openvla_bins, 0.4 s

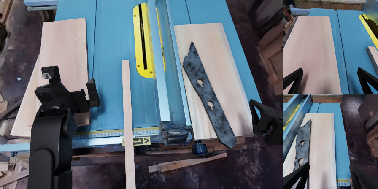R 293 20 411, -6 -59 81, 100 -7 2, 72. L -188 -32 505, -3 -62 78, 100 -8 -3, 99. Camera 513, -1 -39 -92

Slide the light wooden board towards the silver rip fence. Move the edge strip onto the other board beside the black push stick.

110 119 110 117 126 121 140 98 98 146 119 130 121 253
